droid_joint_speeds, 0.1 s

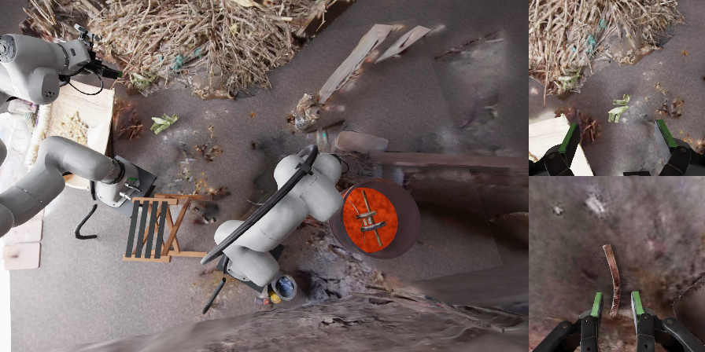R joints -16 42 0 -129 2 171 -82, 482 -507 49, 0 0 -100, 91 -41 0, 40. L joints 4 -63 6 -161 2 127 10, 353 412 561, 50 0 -87, -1 -100 -1, 91. Camera 91 -384 1424, 19 10 -98, 47 -88 0

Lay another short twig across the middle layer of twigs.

[0.00, 0.01, 0.00, -0.01, 0.00, 0.01, 0.00, 0.56, 0.00, 0.00, 0.00, 0.00, 0.00, 0.00, 0.00, 0.00]
